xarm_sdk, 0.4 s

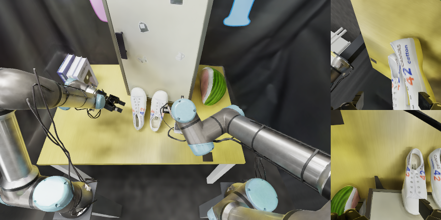R 364 -89 315, 52 -2 -85, 8 100 3, 88. L 470 211 180, -22 -90 -38, 84 2 -54, 87. Camera -97 -23 1053, 54 0 -84, 1 -100 1
right.set_servo_cartesian([363.5, -88.5, 314.9, 177.9, 31.3, 174.2])
right.set_gripper_position(849)
left.set_servo_cartesian([469.7, 210.6, 179.8, -125.2, 48.2, 138.1])
left.set_gripper_position(848)

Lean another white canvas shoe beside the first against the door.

right.set_servo_cartesian([363.5, -88.6, 314.9, 177.9, 31.3, 174.2])
right.set_gripper_position(850)
left.set_servo_cartesian([423.0, 239.2, 277.6, -130.1, 45.5, 141.0])
